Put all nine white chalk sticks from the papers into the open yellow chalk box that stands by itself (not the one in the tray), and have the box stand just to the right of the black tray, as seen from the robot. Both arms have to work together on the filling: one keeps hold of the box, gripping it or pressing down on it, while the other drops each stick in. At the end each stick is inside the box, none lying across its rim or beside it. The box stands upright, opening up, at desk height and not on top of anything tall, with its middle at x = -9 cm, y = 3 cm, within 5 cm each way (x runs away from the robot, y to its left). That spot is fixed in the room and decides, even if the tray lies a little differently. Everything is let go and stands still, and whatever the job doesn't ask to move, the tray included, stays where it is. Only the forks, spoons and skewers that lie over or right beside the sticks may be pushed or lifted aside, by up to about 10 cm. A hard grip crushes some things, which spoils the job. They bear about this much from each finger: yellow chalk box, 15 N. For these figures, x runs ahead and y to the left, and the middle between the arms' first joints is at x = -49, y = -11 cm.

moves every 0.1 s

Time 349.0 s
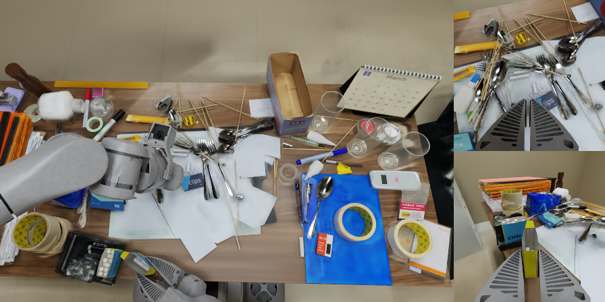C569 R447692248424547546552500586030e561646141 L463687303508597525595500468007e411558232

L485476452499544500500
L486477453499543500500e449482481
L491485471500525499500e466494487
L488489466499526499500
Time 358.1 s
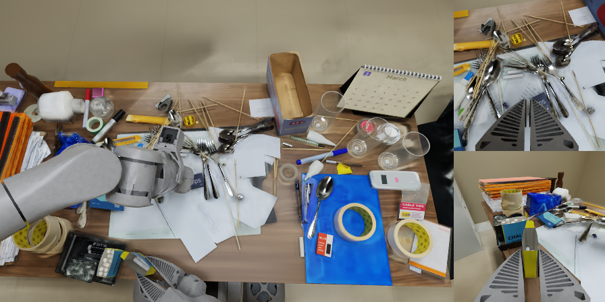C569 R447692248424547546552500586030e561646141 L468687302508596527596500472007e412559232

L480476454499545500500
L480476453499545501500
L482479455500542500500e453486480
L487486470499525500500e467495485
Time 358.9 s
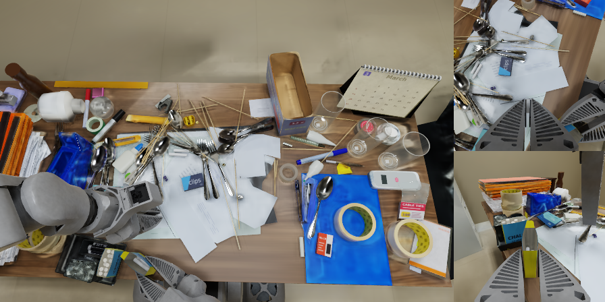C569 R447692248424547546552500586030e561646141 L456677274524597509533500406007e386546221

L493484471500526499500
L493488480501521500500
L493487473500527499500e482496485
L486491461500540500500e478498483
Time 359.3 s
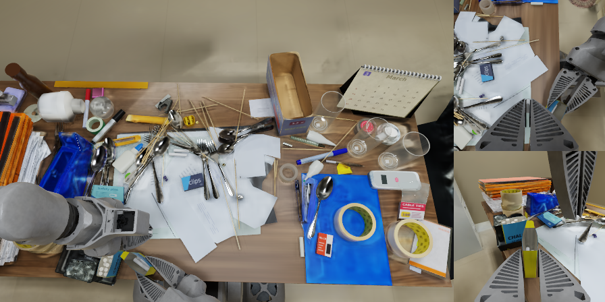C569 R447692248424547546552500586030e561646141 L451673263525597499493501400007e380543216

L487496455499541499500
L491498463499537499500
L494505476500524499500
L496512485500513499500
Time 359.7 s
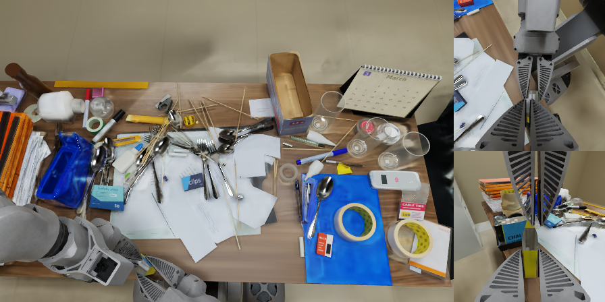C569 R447692248424547546552500586030e561646141 L447675250522597487451500413007e376543213

L498514492500506500500
L499514496
L500509500
L500504500
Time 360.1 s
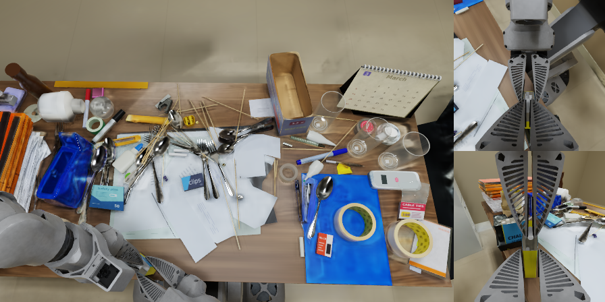C569 R447692248424547546552500586030e561646141 L446679248522597486448500415007e376545214

Le497504499
Le497504499
L498500499
hold
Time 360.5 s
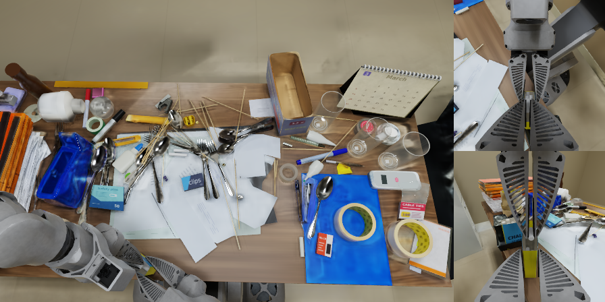C569 R447692248424547546552500586030e561646141 L446679248522597486448500415007e376546214

hold
hold
hold
hold
hold
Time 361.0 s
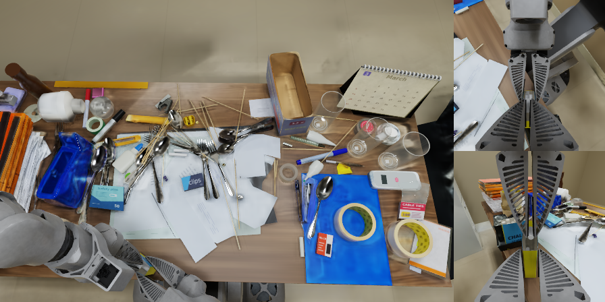C569 R447692248424547546552500586030e561646141 L446679249522597486448500415007e375546214

hold
L501500500500500500508
L501500500500500500508
L500501500500500500506
hold
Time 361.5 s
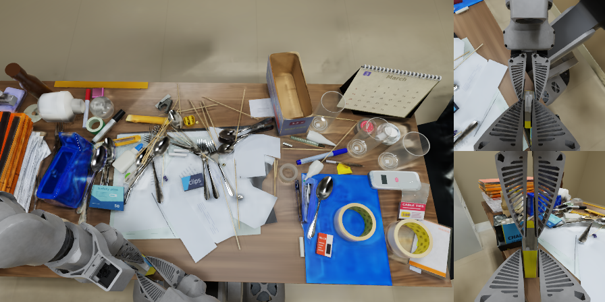C569 R447692248424547546552500586030e561646141 L446679249522597486448500415013e375546214

hold
hold
L502498510
L504495520
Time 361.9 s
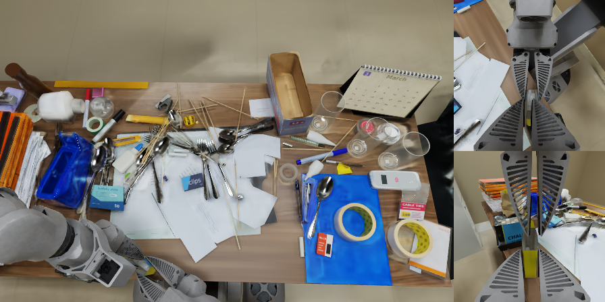C569 R447692248424547546552500586030e561646141 L446678252522597487448500415014e377546216

L509498541503492502500
L513502558507485504500
L514507567510480506500
L514511569512477507500e533516524
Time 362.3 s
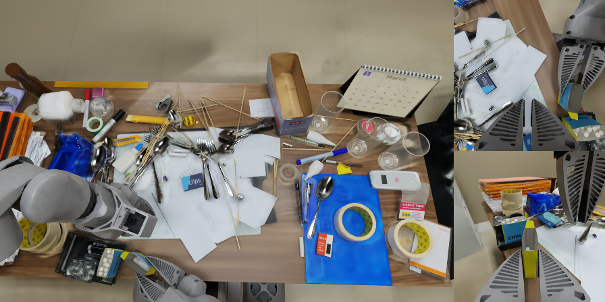C569 R447692248424547546552500586030e561646141 L452678277517598504468510406014e388548223

L513513569512475508500e538523525
L512518564511475508500
L514518562506486504500
L516517561501497501500
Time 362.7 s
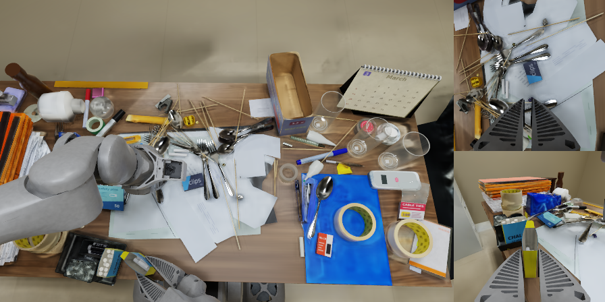C569 R447692248424547546552500586030e561646141 L458683306507598520493521402014e407557231

L513519552
L513524538
L509524518
L506520504
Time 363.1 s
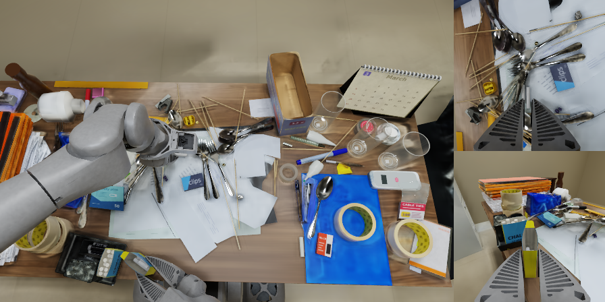C569 R447692248424547546552500586030e561646141 L462691319507598521493521403014e423567234

L503511499
L500504500
hold
hold
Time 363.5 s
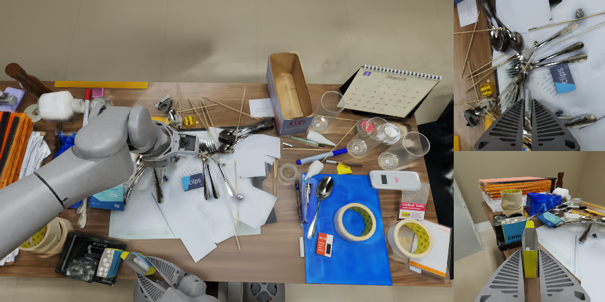C569 R447692248424547546552500586030e561646141 L462693320507598520493521402014e425569234

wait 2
L500502500
L500504500
L500506500
L500506501
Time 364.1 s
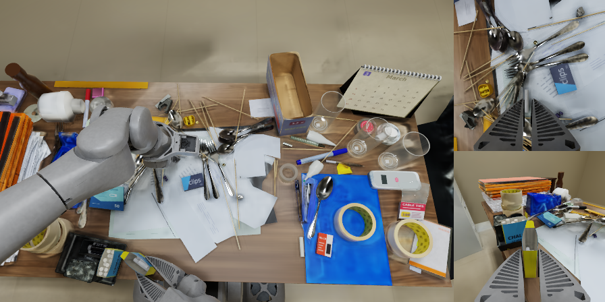C569 R447692248424547546552500586030e561646141 L462694320507598520493521402014e426570234

L500506501
L501504501
L500504501
L500505501
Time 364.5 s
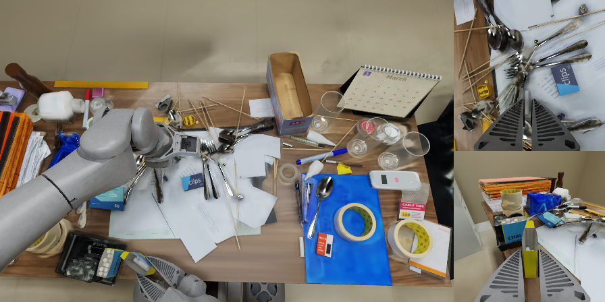C569 R447692248424547546552500586030e561646141 L462696320507598520493521403014e427572234

L500506500
L501506500
L501506501
L501506501
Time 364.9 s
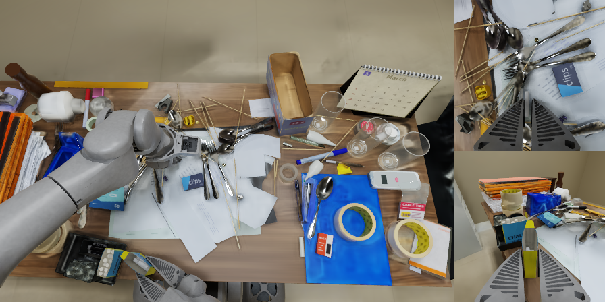C569 R447692248424547546552500586030e561646141 L462698321507598520493521403014e429574233

L500504500
L500502500
L500501500
hold
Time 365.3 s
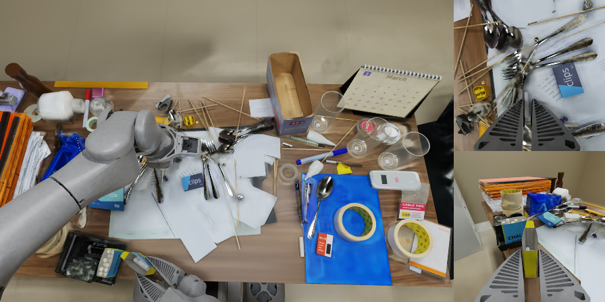C569 R447692248424547546552500586030e561646141 L462699321507598520493521402014e430574233

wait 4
L500502500
L500502500
hold
hold
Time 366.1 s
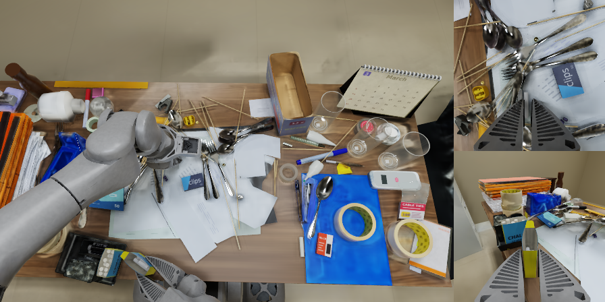C569 R447692248424547546552500586030e561646141 L462699321507598520493521402014e430575233

L500502500
L500502499
L500501499
L499500498
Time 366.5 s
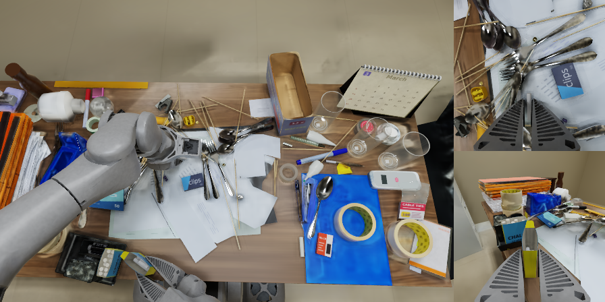C569 R447692248424547546552500586030e561646141 L463700320507598520492521403014e430575233

L499499497
L499499495
L499500496
L499500496
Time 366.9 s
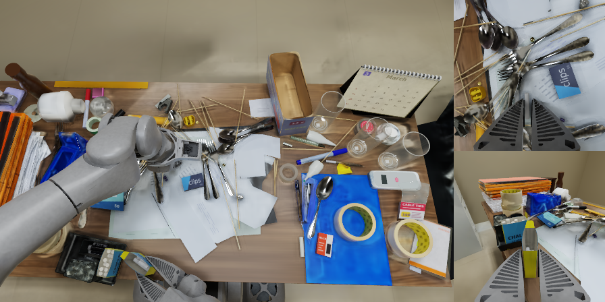C569 R447692248424547546552500586030e561646141 L463700319507598521492521403014e427574234

L499500497
L499500498
hold
hold
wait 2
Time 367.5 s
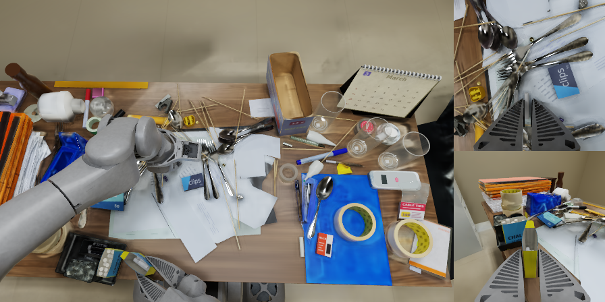C569 R447692248424547546552500586030e561646141 L462700319507598521492521403014e427573234

L500500500
hold
hold
hold
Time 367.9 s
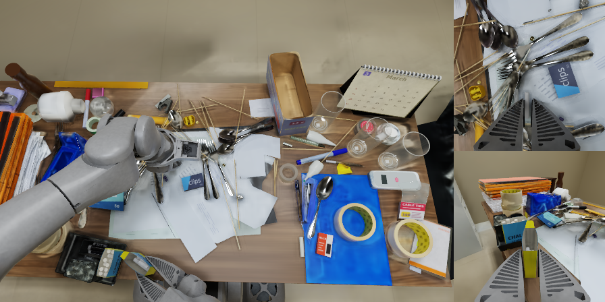C569 R447692248424547546552500586030e561646141 L462700319507598521493521403014e427573234

hold
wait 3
L500500500500500500492
L500500500500500500492
hold
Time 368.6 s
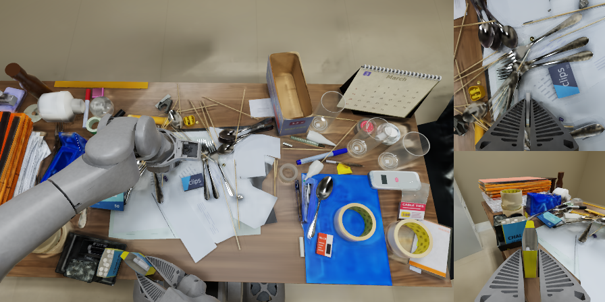C569 R447692248424547546552500586030e561646141 L462700319507598520493521403007e427573234

hold
hold
L500492498
L499483496
L495470490500501500500
